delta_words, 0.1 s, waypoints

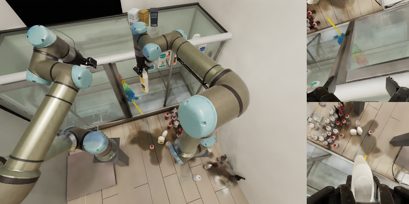R -61 655 614, 0 100 -1, -73 0 -68, 38. L -374 539 561, 2 89 47, -100 2 0, 88. Camera 1631, 1 86 52, 100 -1 0

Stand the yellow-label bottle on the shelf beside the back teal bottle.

R up 1 tipaway 0 close 38 L right 30 down 20 away 15 tipaway 2 cw 6 tipright 3
